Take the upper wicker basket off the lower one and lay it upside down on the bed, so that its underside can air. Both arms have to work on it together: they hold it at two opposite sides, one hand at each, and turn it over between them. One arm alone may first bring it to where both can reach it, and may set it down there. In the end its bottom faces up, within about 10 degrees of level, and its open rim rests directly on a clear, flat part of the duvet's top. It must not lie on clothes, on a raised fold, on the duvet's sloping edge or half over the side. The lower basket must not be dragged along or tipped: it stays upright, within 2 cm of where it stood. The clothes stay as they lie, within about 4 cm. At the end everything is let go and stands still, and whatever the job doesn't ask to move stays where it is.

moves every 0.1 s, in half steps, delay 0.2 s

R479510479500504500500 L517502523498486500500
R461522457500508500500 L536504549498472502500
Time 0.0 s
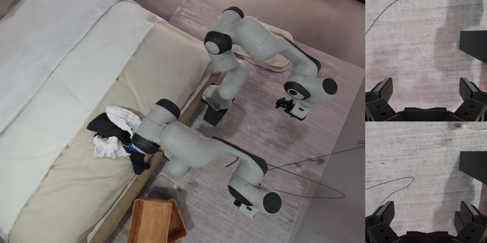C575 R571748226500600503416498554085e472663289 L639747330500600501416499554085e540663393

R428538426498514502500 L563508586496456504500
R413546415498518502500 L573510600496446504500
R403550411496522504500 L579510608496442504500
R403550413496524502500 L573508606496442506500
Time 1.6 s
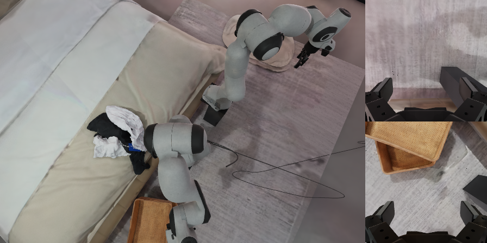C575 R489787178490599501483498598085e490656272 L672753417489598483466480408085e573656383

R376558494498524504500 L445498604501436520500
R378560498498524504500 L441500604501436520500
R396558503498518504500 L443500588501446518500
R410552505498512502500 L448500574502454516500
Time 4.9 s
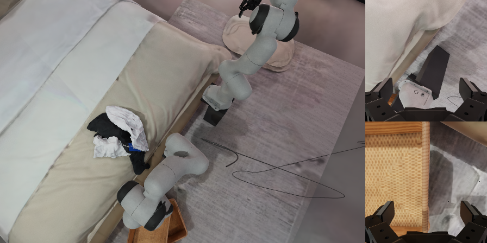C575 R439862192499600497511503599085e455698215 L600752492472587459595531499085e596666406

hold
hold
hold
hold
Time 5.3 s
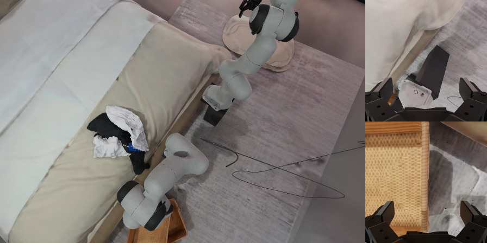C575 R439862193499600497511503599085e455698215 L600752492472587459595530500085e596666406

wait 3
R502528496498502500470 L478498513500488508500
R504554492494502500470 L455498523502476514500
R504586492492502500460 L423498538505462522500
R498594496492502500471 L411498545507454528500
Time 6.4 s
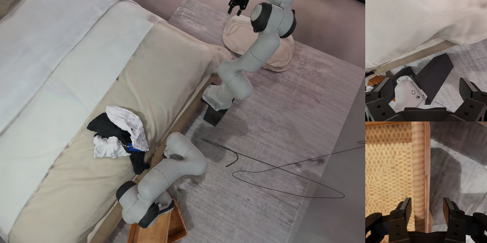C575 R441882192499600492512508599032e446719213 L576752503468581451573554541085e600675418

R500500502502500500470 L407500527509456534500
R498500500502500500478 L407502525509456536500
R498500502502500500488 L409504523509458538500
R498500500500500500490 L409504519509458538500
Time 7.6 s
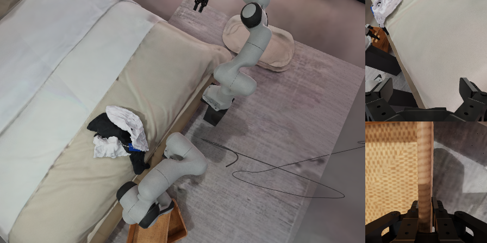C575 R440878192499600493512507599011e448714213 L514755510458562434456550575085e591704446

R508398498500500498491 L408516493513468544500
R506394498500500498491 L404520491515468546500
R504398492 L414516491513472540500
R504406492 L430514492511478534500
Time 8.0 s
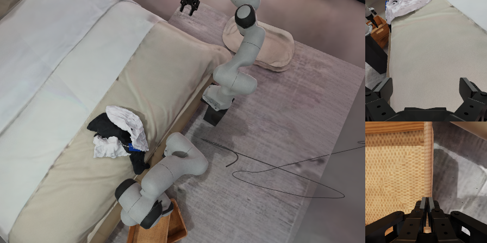C575 R439858190499600492512508599001e453697219 L493758508454555430426521564085e583713451

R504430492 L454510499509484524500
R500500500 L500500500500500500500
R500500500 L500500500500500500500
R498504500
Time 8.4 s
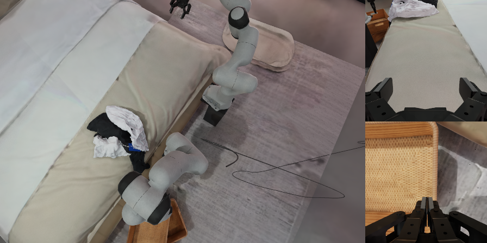C575 R439844189500600492512508599001e460683225 L482760506454552428418507557085e577719454

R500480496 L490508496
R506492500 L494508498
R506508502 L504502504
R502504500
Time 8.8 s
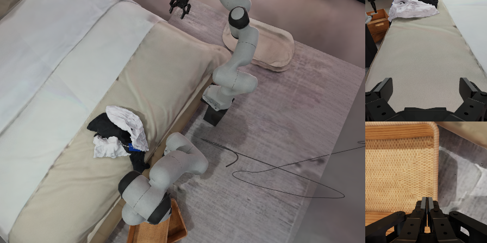C575 R439844189500600492512508599001e460682225 L482759506453551428417504556085e577719454

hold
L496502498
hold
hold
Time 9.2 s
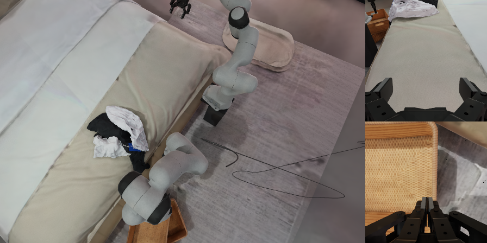C575 R439844189500600492512508599001e460683225 L483759506454551428417504556085e577719454

hold
hold
hold
R502518504500500500540
R504538508500500500540
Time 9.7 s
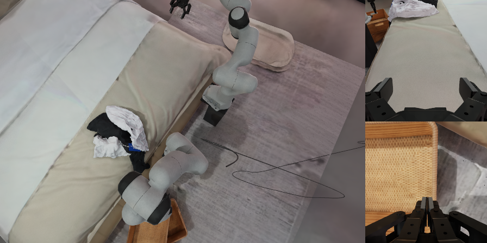C575 R439844189500600492512508599001e459684224 L483759506453551428417504556085e577719454

R502564508500500500540
R498574506498498502540
R496582502500498502540
R496590502500500500536
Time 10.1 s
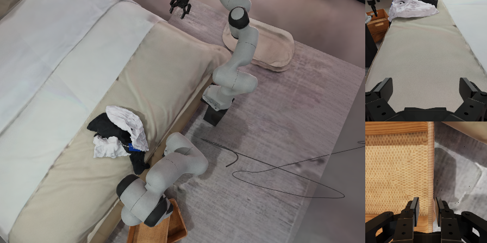C575 R440855190500600492512508599032e455693220 L483759506454551428417504556085e577719454

R496594498500500500527
R494594496500500500517
R496574500500500500482
R494554496500500502474
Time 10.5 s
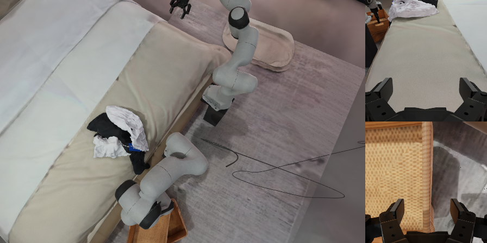C575 R441874191500600492512508599068e449710214 L483759506454551428417504556085e577719454

R494522496500500502460
R496506498500500500460
R498496500500500500460
R498496502500500500464
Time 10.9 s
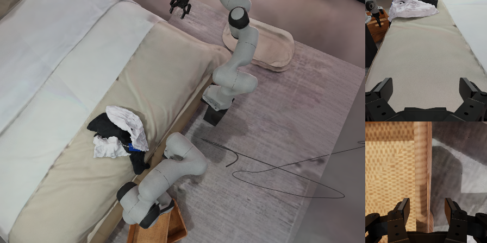C575 R440881191499600492512508599036e447719212 L483760506454551428417504556085e577719454

R500498502500500500474
R498498500500500500484
R498498500500498500490
R498498500500498500490
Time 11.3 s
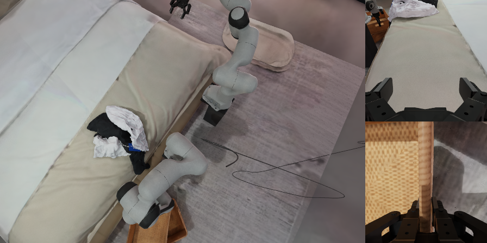C575 R440881191499600492512508599010e447719212 L483760506454551428417504556085e577719454

R500498500500500500490
hold
hold
hold
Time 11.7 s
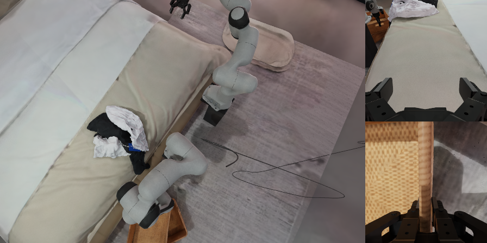C575 R440881191499600492511508599010e447718212 L483760506454551428417504556085e577719454

hold
R500492498
R498484498
R498468498
R498456498
R500434500
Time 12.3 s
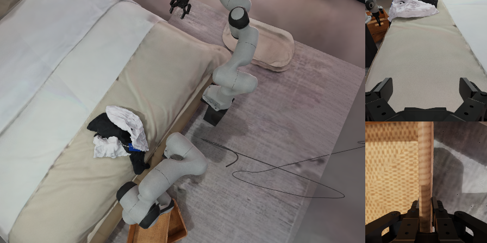C575 R440878191499600492511508599010e448714213 L483760506454551428417504556085e577719454

R500418498
R500398496
R500390494
R500396492
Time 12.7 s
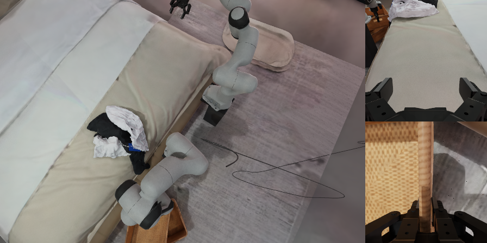C575 R440862190499600492511508599010e452700217 L483759506453551428417504556085e577719454

R500406490
R500430488
R498446488
R498474494
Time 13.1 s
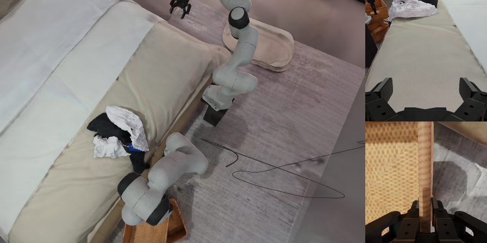C575 R440843189499600492511508599010e460683225 L483759506453551428417504556085e577719454

R498494496
hold
R498502496
R496498494
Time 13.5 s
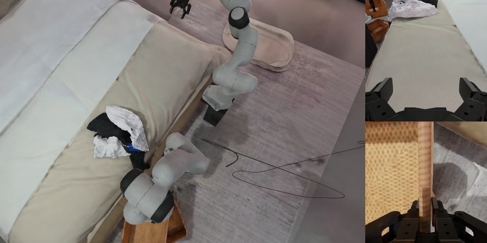C575 R440840189500600493511507599010e463679227 L483759506454551428417504556085e577719454

R496498494
R498500496
hold
hold
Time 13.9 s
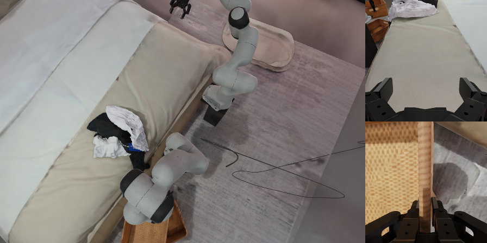C575 R439840188499600492512508599010e464678227 L483760506454551428417504556085e577719454

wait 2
R490484492
R480466485
R463436473
R457420467
R445400462
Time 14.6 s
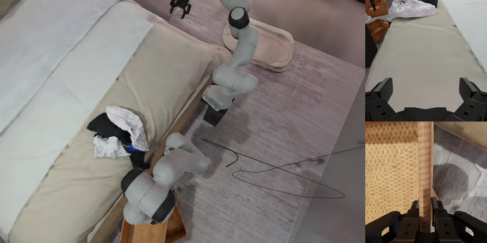C575 R436834185499600492512508599010e466675230 L483759506454551428417504556085e577719454

R437388460
R427380464
R425382472502502498490
R422388488502516498490
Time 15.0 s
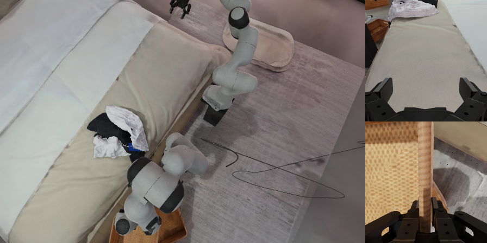C575 R423811176499600491512509599010e474667239 L483759506454551428417504556085e577719454

R418386499502530498490 Le502512502
R414388517502538500490 Le504512502
R415392531502538498490
R412404555502540498490
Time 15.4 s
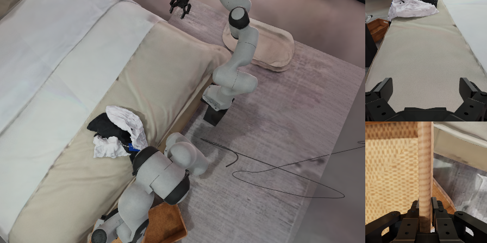C575 R405787175498600492530509595010e478662247 L483759506453551428418504556085e577719454

R410410567502542498490
R414418581502546500490
R419424587502548500490
R423434598502550498490
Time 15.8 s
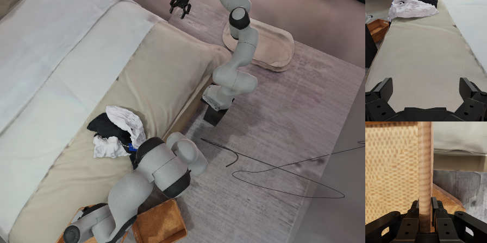C575 R387769187496600493559508580010e479660254 L483759506453551428417504556085e577720454

R423438604502552498490
R427448612502554498490
R432454616502554500490
R438466624502556500490
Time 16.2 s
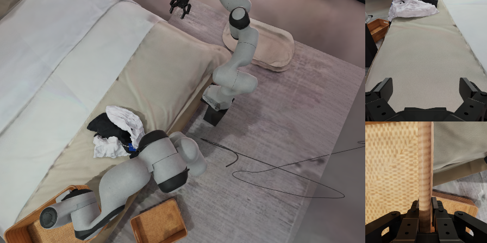C575 R371757209495600495585507551010e479659258 L483760506454551428417504556085e577720454

R442472628502556500490
R450482630502558498490
R454486631500558498490
R462492635500558500490
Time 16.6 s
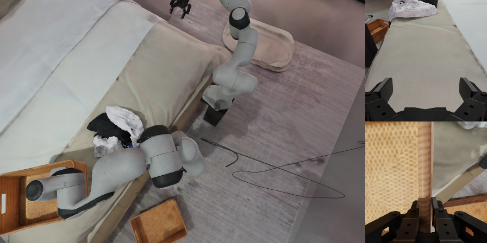C575 R359751235494600497599507511010e477659262 L483759506454551428417504556085e577720454

R470496639500558500490 Le502512502
R482500641502560498490 Le502512502
R486502640502560498490
R498500638500560500490
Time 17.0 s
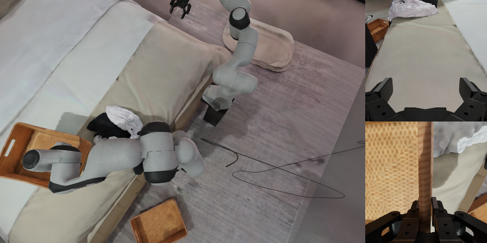C575 R353751264493600500594506467010e474660265 L483759506453551428417504556085e578721454

R506500640500558500490
R520498639500558500490 L492510494
R530498639500558500490 L484522490500498502500
R542496635500558500490 L472536485
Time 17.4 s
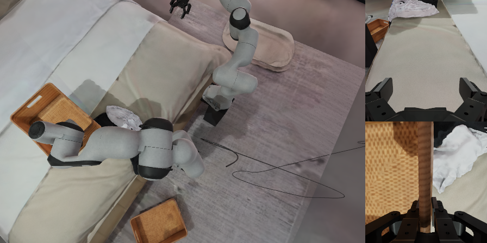C575 R354751293494600502570505429010e473660269 L483760506454551428417505556085e578722454

R550492633502556500490 L467542481500498504500
R558492628502554498490 L465544479
R562494626502552498490 L467542479500496504500
R568500626500552498490 L467542481
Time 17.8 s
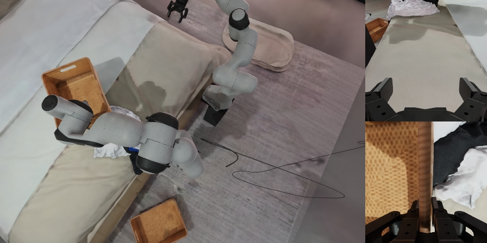C575 R364751321495600504534505406010e475660274 L476768502454550427416503555085e577725455

R572502626502550500490 L465542481500498504500
R572512622502548500490 L463544481502498504500
R570518620502546498490 L467542479500496504500
R568534620502544498490 L467542481
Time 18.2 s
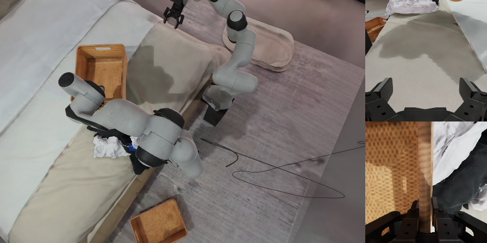C575 R378752347496600505497505400010e475660278 L469776497455549425415501552085e575729456

R562542622502542498490 L465542481500498504500
R556558614502538498490 L465542481
R553568610500536498490 L465542479502498504500
R539578595502526498490 L465542481502496504500
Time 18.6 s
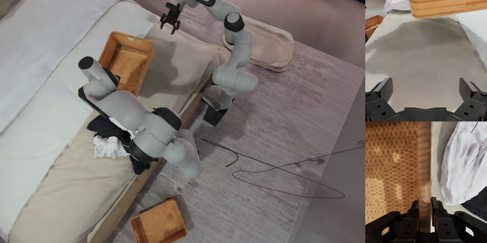C575 R392761371498600505465504406010e468664281 L463785493455548424414499551085e572733456

R530582577500518500490 L465542481
R516576550500508500490 L470536485500498502500
R511570534 L474530487500498504500
R507554520 L482520493
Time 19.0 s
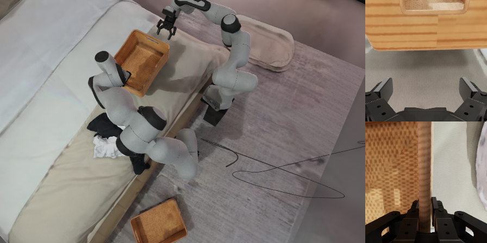C575 R399778387499600505452504412010e455672286 L456794489456547424413497548085e568737456

R504544514 L486518496
R504520508e480516497 L492510498e490496500
R504504506e486510492 Le494492500
R502494504
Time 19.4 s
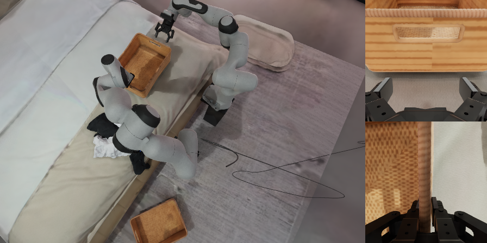C575 R400788389499600505452504412010e449677288 L453798487456547423412496548085e566739456

R502496502
R506498504
R506498504
R504498502
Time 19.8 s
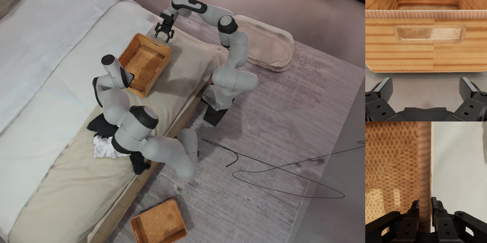C575 R400787389499600506452504412010e448677287 L453797487456547423412496548085e565738456

hold
hold
hold
hold
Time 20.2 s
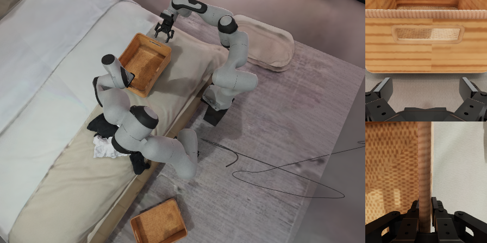C575 R400787389500600506452505412010e448678287 L453797487456547423412496548085e565738456

R502506500
R504510498
R506514498
R504516496
R504516496e488508490
R504516496e486510490
R502514498
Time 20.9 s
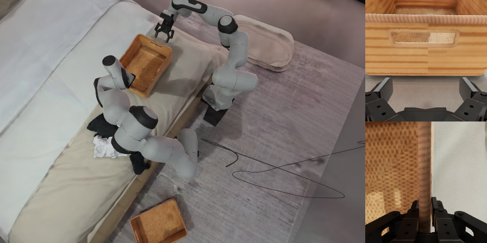C575 R401790389500600505452505412010e447678287 L453797487456547423412496548085e565738456

R500514498
R500514500
R500520500
R502522500
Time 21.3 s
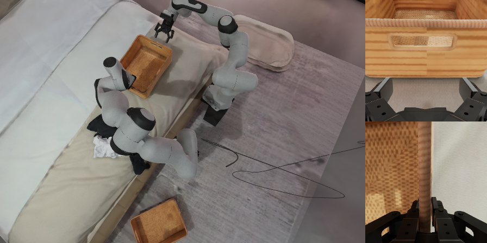C575 R401792389500600506452505412010e445680286 L453797487456547423412496548085e565738456

R500500500
hold
hold
R500504498
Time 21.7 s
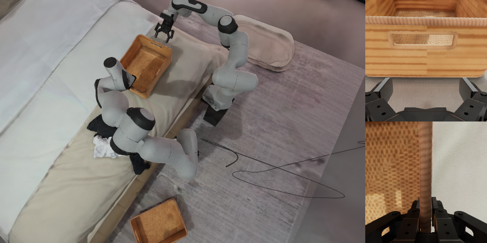C575 R401792389500600506452505412010e445680286 L453797487456547423412496548085e565738456

R500502498500500500540
R500500498500500500540
R500494498500500500540
R500488496500500500540
